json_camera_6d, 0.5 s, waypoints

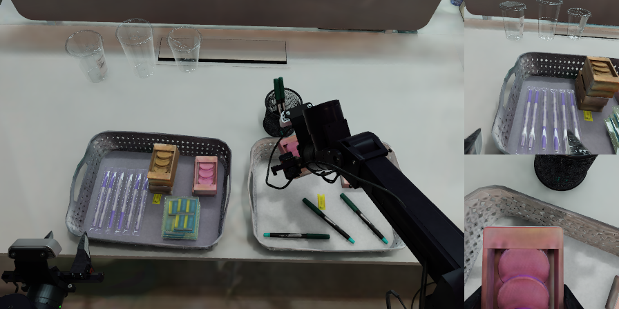R 142 4 846, -19 2 98, 93 -32 19, 51. L -300 152 725, 3 -72 69, 100 -1 -5, 61. Camera 870, 1 -49 -87
{"right": {"position": [0.142, 0.004, 0.846], "rotation": [-0.320, -0.946, -0.044, 0.928, -0.322, 0.187], "gripper": 0.051}, "left": {"position": [-0.300, 0.152, 0.725], "rotation": [-0.044, -0.689, -0.724, 0.999, -0.009, -0.052], "gripper": 0.061}}

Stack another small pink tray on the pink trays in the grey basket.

{"right": {"position": [-0.038, 0.010, 0.850], "rotation": [-0.009, -1.000, 0.004, 1.000, -0.009, 0.008], "gripper": 0.045}, "left": {"position": [-0.300, 0.152, 0.725], "rotation": [-0.044, -0.689, -0.723, 0.999, -0.008, -0.053], "gripper": 0.062}}
